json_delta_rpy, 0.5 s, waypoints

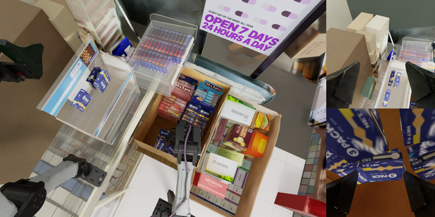R 300 -92 52, -1 1 -100, -45 -90 -1, 87. L 256 315 875, 94 33 -8, 34 -94 0, 87. Camera 159 -87 1228, 27 13 -95, 43 -90 0

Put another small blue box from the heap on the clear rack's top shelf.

{"right": {"position": {"x": -3.3, "y": -3.5, "z": -14.3}, "rotation": {"roll": -0.3, "pitch": 1.5, "yaw": 1.1}}, "left": {"position": {"x": -0.1, "y": -0.1, "z": 0.1}, "rotation": {"roll": 0.0, "pitch": 0.0, "yaw": -0.1}}}
